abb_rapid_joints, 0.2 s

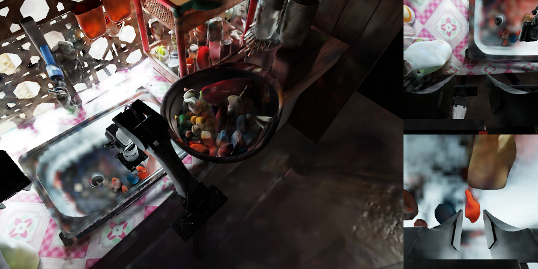R joints 5 128 63 -16 2 1, 339 -183 -104, 15 -2 -99, 7 -100 3, 39. L joints -14 87 110 -87 -6 -12, 280 152 311, 45 0 -90, 0 -100 0, 59. Camera -199 -4 941, 38 -39 -84, -70 -71 2
T_ROB_R: MoveAbsJ [5.4,127.7,62.6,-16.3,2.0,0.9], vmax, fine, tool0;
T_ROB_R: g_MoveTo 39.3;
T_ROB_L: MoveAbsJ [-13.6,87.3,110.5,-87.1,-5.7,-12.1], vmax, fine, tool0;
T_ROB_L: g_MoveTo 58.9;

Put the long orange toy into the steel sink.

T_ROB_R: MoveAbsJ [5.0,128.3,63.8,-15.9,1.1,1.1], vmax, fine, tool0;
T_ROB_R: g_MoveTo 40.4;
T_ROB_L: g_MoveTo 58.0;
